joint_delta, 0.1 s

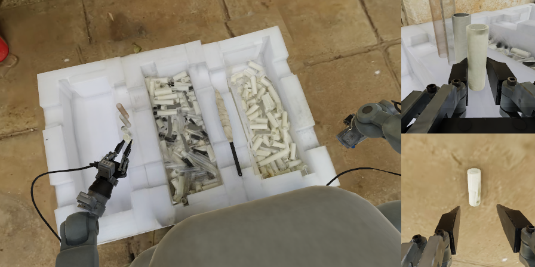R joints -53 17 -26 83 -42 -4 -42, 301 -587 87, 15 -30 -94, 89 45 0, 42. L joints 90 -63 -31 -89 -21 -21 34, 404 208 222, 81 -56 -17, -57 -82 0, 19. Camera 107 37 1185, 27 -6 -96, -23 -97 0

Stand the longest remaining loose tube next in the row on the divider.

R500500500500500500500501 L495498504507502495502481
